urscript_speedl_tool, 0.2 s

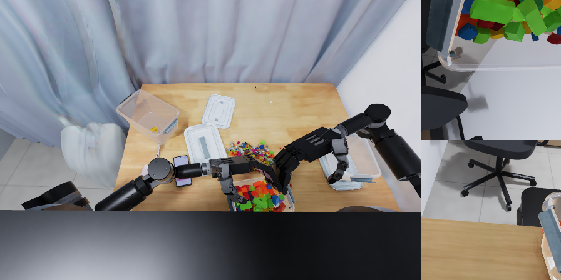R 386 641 204, -25 -4 -97, -50 86 9, 114, tips -36 85 168, 49 205 223, 45 231 198, 43 246 163. L 135 663 150, 62 -38 -69, -69 -69 -24, 113, tips -31 -92 164, 38 -211 208, 30 -235 182, 27 -252 150. Base. Camera 904, 0 86 50, 100 0 0

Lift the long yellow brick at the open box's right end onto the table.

speedl(in_tool([0.000, 0.000, 0.000, 0.00, 0.00, 0.00]), a=5) # right
rq_move(4) # right
set_thumb([0.000, 0.000, 0.000]) # right
set_index([0.000, 0.000, 0.000]) # right
set_middle([0.000, 0.000, 0.000]) # right
set_ring([0.000, 0.000, 0.000]) # right
speedl(in_tool([0.000, 0.000, 0.000, 0.00, 0.00, 0.00]), a=5) # left
rq_move(16) # left
set_thumb([0.000, 0.000, 0.000]) # left
set_index([0.000, 0.000, 0.000]) # left
set_middle([0.000, 0.000, 0.000]) # left
set_ring([0.000, 0.000, 0.000]) # left
set_base([0.006, 0.006, 0.10])
